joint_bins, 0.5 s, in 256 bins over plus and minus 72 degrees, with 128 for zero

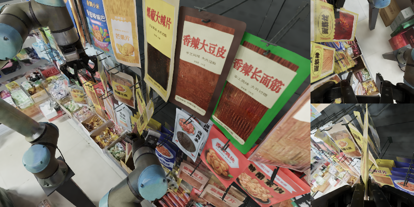R joints 74 -133 132 -115 -36 -205, 349 -48 1183, 48 70 -53, 53 -71 -46, 7. L joints 55 -108 73 -62 -96 -99, 323 211 1341, 3 -15 -99, -90 44 -9, 50. Camera 93 -370 1816, 50 45 -73, 67 -74 1

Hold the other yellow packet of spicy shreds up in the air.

114 100 151 107 144 113 0 117 136 125 132 137 146 144
